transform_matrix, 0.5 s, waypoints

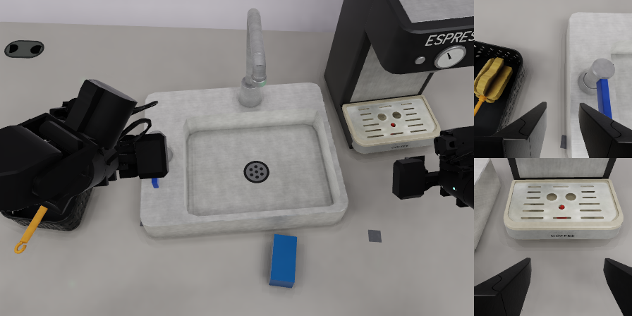R 376 -329 95, 75 14 -65, 18 -98 -1, 64. L 318 203 174, 60 7 -80, 12 -99 0, 30. Camera -4 -6 710, 52 2 -85, 4 -100 0
right matrix: 0.639 0.178 0.749 0.376 0.110 -0.984 0.140 -0.329 0.762 -0.007 -0.648 0.095; gripper: 0.064
left matrix: 0.792 0.122 0.599 0.318 0.098 -0.993 0.072 0.203 0.603 0.002 -0.798 0.174; gripper: 0.030

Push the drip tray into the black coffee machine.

done
